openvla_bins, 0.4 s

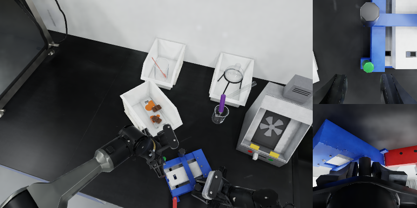R 137 277 682, -65 12 75, -42 77 -48, 22. L 11 177 710, 32 41 86, 34 79 -50, 33. Camera 790, 1 -54 -84

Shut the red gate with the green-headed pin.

128 128 128 128 128 128 0 130 132 138 128 128 128 89
